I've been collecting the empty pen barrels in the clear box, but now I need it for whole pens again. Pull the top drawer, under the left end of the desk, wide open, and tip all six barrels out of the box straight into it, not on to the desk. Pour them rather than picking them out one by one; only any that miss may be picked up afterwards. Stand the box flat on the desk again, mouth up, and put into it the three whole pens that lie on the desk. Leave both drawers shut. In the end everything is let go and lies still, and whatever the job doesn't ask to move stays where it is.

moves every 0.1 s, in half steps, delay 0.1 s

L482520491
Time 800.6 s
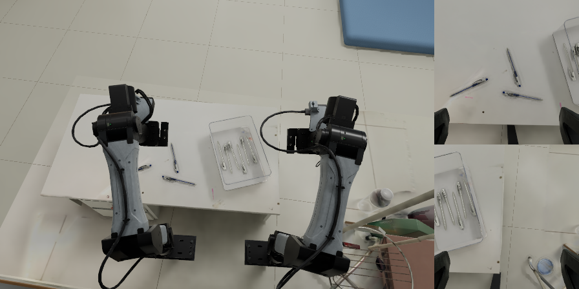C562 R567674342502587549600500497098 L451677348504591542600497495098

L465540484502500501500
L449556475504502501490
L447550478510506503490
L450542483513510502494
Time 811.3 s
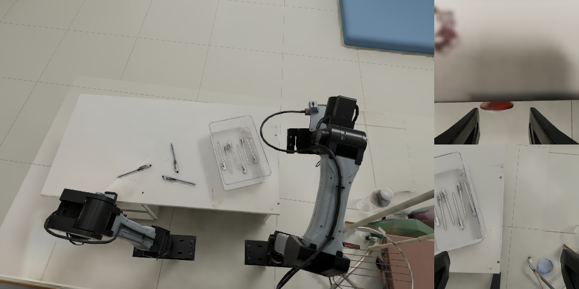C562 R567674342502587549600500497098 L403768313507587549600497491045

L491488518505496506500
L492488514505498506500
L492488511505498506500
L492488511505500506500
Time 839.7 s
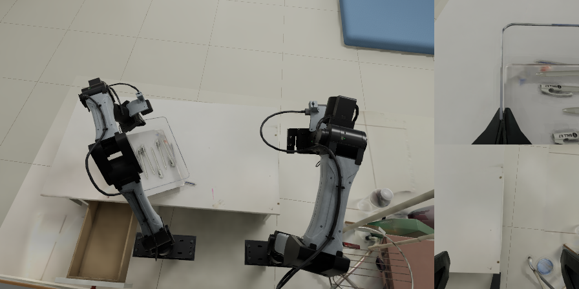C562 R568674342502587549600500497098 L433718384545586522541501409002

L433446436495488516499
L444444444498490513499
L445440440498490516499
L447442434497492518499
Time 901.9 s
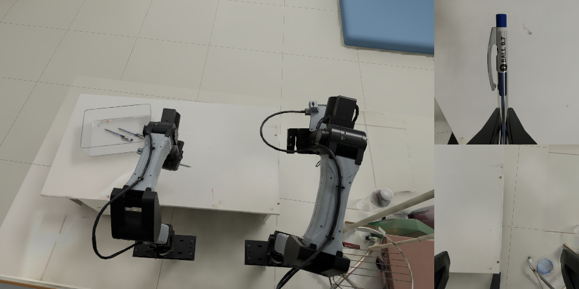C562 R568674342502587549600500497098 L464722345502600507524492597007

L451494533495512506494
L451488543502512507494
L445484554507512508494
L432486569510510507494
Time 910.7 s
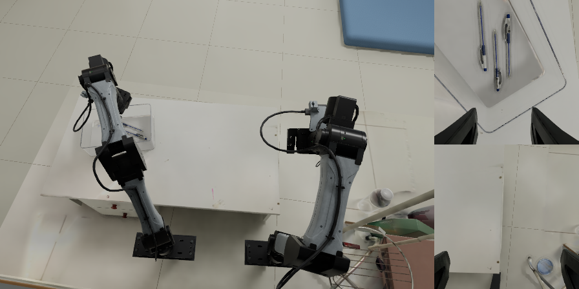C562 R568674342502587549600500497098 L416706387494598519539485591048

hold
hold
hold
hold
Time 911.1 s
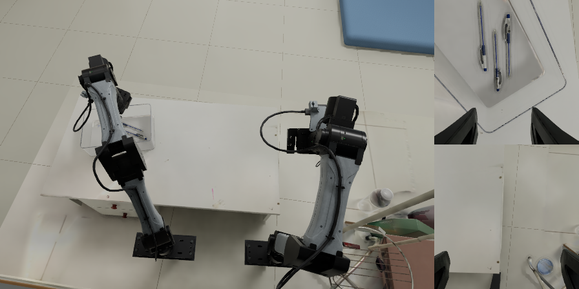C562 R568674342502587549600500497098 L416706387494598519539485591048

hold
hold
hold
hold
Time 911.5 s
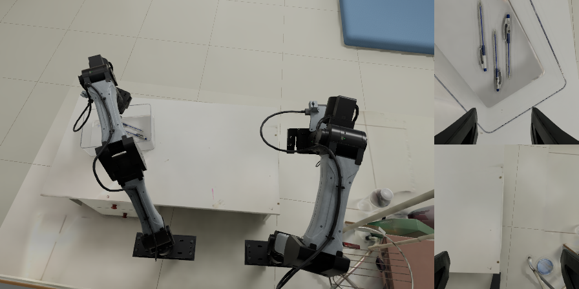C562 R568674342502587549600500497098 L416706387494598519539485591048

done
